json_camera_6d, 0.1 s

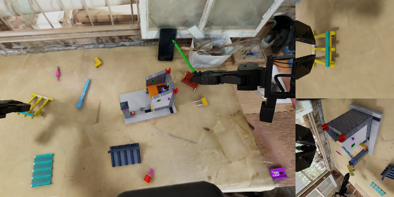R 153 -66 523, -84 -5 54, -52 36 -77, 9. L -516 27 703, 12 -4 99, -96 -25 11, 23. Camera 718, 0 -40 -91
{"right": {"position": [0.153, -0.066, 0.523], "rotation": [0.160, 0.932, 0.324, -0.522, 0.359, -0.774], "gripper": 0.009}, "left": {"position": [-0.516, 0.027, 0.703], "rotation": [-0.244, 0.968, 0.067, -0.962, -0.250, 0.106], "gripper": 0.023}}

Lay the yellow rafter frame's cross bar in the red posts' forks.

{"right": {"position": [0.153, -0.066, 0.523], "rotation": [0.161, 0.932, 0.324, -0.522, 0.359, -0.773], "gripper": 0.000}, "left": {"position": [-0.513, 0.028, 0.719], "rotation": [-0.245, 0.967, 0.064, -0.962, -0.251, 0.107], "gripper": 0.023}}
